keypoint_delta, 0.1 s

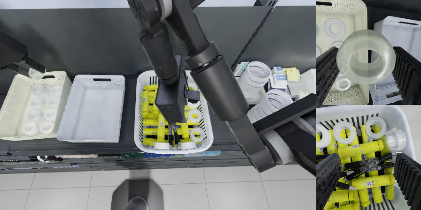R 77 388 176, 34 93 -14, -16 -9 -98, 52. L -386 377 307, 33 93 16, 94 -35 7, 49. Camera 554, 1 89 45, 100 -2 0

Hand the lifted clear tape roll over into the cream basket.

R515533478556465508560476516 L509519512434530503450495502
